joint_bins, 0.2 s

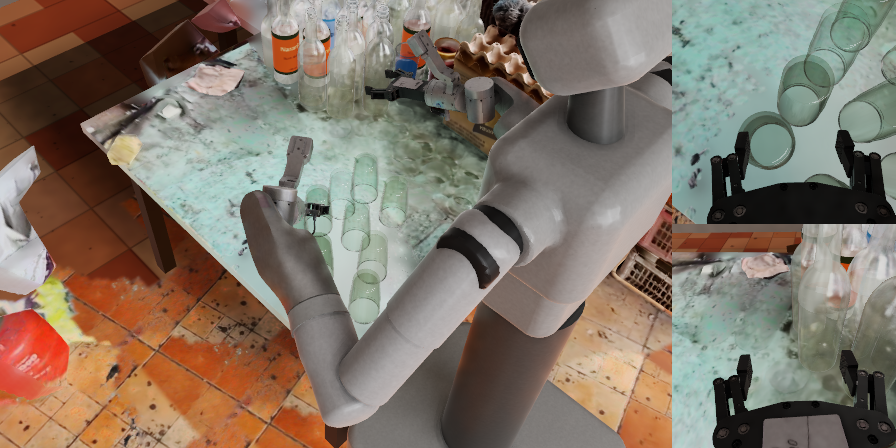R joints 1 8 -1 -100 8 27 7, 569 -222 195, 95 14 -28, 14 -99 -2, 70. L joints -11 35 20 -104 -5 48 -48, 447 127 142, 41 -57 -71, -81 -59 0, 69. Camera -251 725 1176, 46 -45 -76, -69 -72 2

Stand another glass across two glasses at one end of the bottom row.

128 128 128 128 128 128 128 255 134 127 132 116 129 133 131 254
